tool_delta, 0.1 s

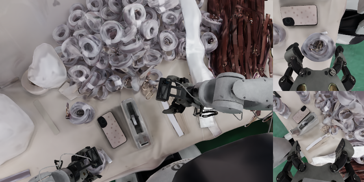R 107 771 150, -60 79 13, 21 0 98, 119. L -176 919 -96, 43 86 27, 50 2 -87, 108. Camera 1002, 0 98 21, 100 0 0

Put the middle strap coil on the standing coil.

R500500500500500500501 L496500504500500500512
